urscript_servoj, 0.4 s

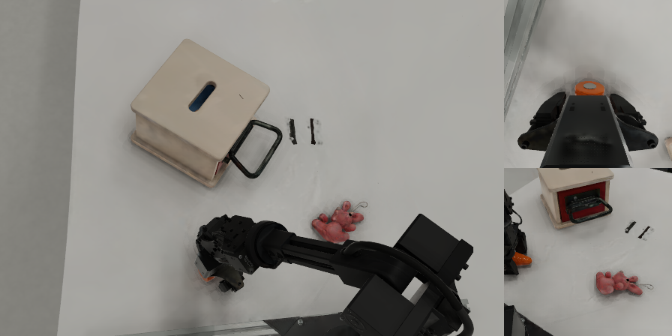R joints 44 9 49 1 31 -77, 163 150 17, 0 0 -100, 87 49 0, 55. Camera -2 249 766, 38 -20 -90, -8 -98 18
servoj([0.7611, 0.1491, 0.8580, 0.0103, 0.5395, -1.3508])
rq_move(5)

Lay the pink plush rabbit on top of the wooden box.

servoj([0.6705, 0.0444, 0.8839, 0.0276, 0.6123, -1.4819])
rq_move(2)
